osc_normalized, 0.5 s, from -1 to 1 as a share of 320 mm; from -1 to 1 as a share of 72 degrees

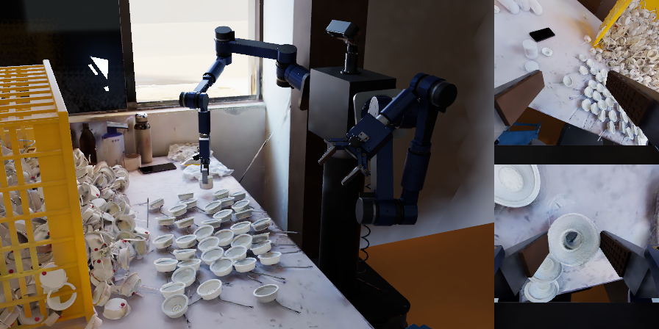R 420 -298 61, 0 0 -100, -34 -94 0, 59. L 310 528 369, 76 0 -65, 34 -85 40, 75. Camera 933 1618 845, -32 -88 -34, -94 34 0

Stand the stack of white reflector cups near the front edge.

[-0.061, -0.020, -0.001, 0.000, 0.002, 0.002, -0.46, 0.000, 0.000, 0.000, 0.000, 0.000, 0.000, -0.99]
